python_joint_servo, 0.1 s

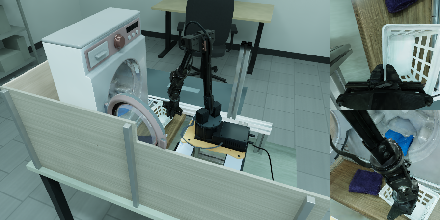R joints -31 9 58 24 17 46, 183 -94 70, 14 0 -99, 98 -17 14, 8. Camera -129 718 752, 31 -74 -60, -92 -39 0
arm.servo_j([-0.539, 0.164, 1.008, 0.427, 0.298, 0.798])
arm.gripper.move(0.008)

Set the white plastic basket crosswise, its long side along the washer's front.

arm.servo_j([-0.566, 0.218, 0.986, 0.468, 0.277, 0.631])
arm.gripper.move(0.000)
